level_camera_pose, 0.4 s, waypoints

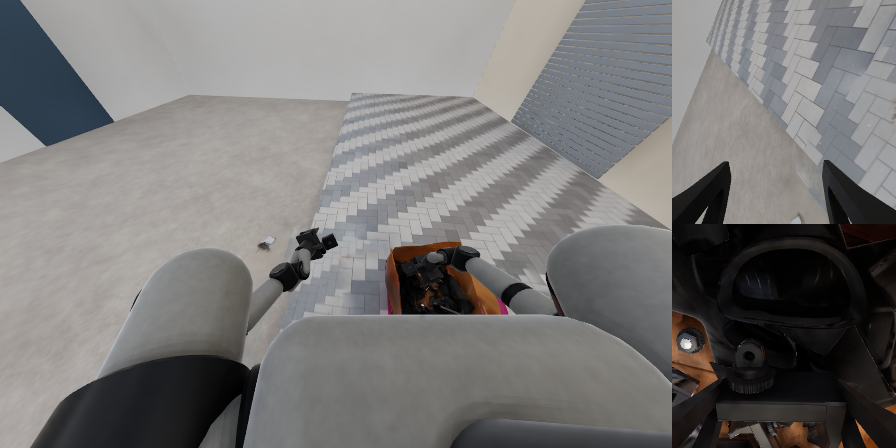R 340 712 378, -16 99 -5, -27 1 96, 66. L -61 556 471, 34 35 87, 41 78 -47, 55. Base. Camera 964, 0 72 69, 100 0 0
R585678344484599495473501596066 L485639368534535587541578453055 B500500500

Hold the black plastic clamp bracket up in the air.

R584673345483598496473499596025 L489639366539534586533582453057
